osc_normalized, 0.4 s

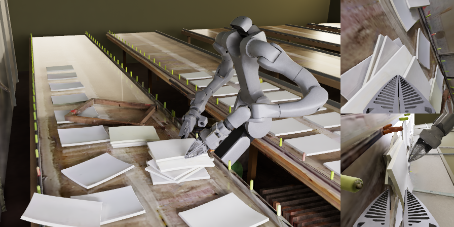R 336 14 76, 62 75 -24, 15 18 97, 37. L 399 250 90, 67 -31 -67, 48 -51 72, 0. Camera 998 1694 875, -32 -88 -34, -94 34 0

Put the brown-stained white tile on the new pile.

[0.135, 0.161, -0.002, 0.006, -0.001, -0.023, 0.41, 0.000, 0.000, 0.000, 0.000, 0.000, 0.000, 1.00]
